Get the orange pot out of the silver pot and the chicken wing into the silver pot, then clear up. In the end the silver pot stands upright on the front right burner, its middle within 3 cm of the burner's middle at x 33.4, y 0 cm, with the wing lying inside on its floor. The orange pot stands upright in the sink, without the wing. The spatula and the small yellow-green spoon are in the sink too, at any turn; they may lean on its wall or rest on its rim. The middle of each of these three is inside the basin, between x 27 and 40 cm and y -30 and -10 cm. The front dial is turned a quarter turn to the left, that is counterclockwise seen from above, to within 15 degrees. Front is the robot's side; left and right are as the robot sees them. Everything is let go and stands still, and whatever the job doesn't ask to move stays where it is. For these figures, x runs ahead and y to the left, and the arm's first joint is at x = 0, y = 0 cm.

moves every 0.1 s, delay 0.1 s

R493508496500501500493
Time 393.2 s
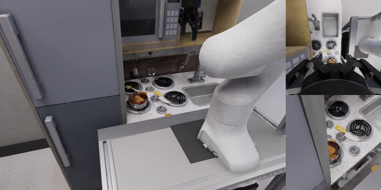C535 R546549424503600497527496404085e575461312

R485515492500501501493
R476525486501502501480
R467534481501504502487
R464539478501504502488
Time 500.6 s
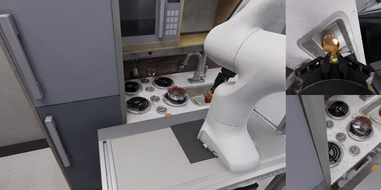C535 R597624440464593507476497403022e602469378

R472472497499500500490
R462458492
R459455485498498496490
R461457478497496494490
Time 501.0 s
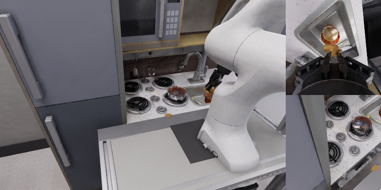C535 R587619443459591508475497403021e598466376

R467465474497496492490
R468473472497495493490
R468479473498495493490
R468483474498495494490
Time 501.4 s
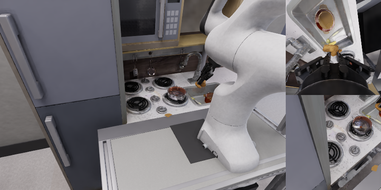C535 R574609440459591505479496402021e581459371

R466486475498495494490
R464487476499494494490
R466488477500494494490
R466489477500494494490
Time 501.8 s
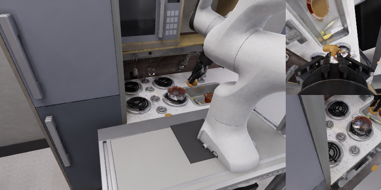C535 R560605435459591503484495401021e567456366

R469490477500494494490
R473492479501494494490
R483494482501496494490
R488499484501497494490
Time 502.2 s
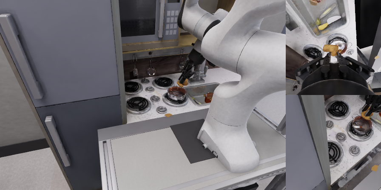C535 R547603431459591501490496401021e556455360

R493503486501498495490
R494506487500499495490
R497507489500499496490
R499507491501500495490
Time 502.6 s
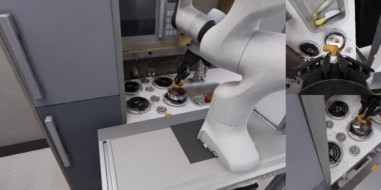C535 R542603429459591500493496400021e552455357

R501507493501500495490
R502509493501500495490
R502511493501500496490
R502513494501501496490
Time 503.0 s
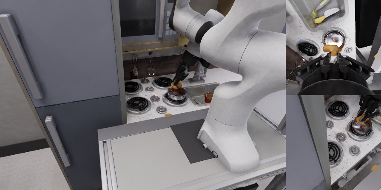C535 R540604428460592500494497400021e552455357

R501513494500501497490
R501511494
R502509495
R503507496
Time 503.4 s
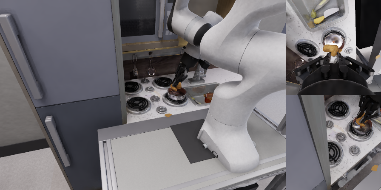C535 R540605427461592500493497400021e553455359

R504506497
R504505497
R503505496
R502504496
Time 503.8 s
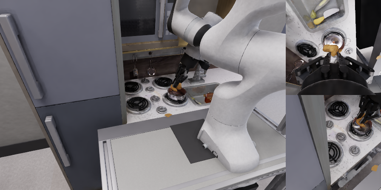C535 R540606427462592501493498400021e555455360

R501502497
hold
hold
hold
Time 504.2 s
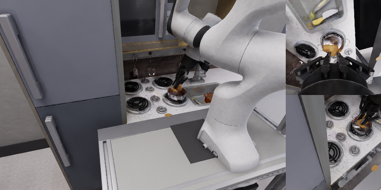C535 R540607426463593500493498400021e555455361

hold
R501502501
R501504501
R501510501
R499515499
R498514499
R497515498
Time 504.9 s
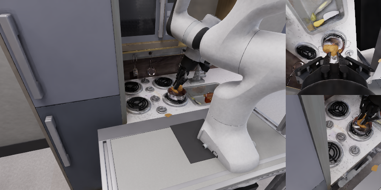C535 R541609427465593502491499400021e558455364

R498514499
R499513501
R500509503
R500509504
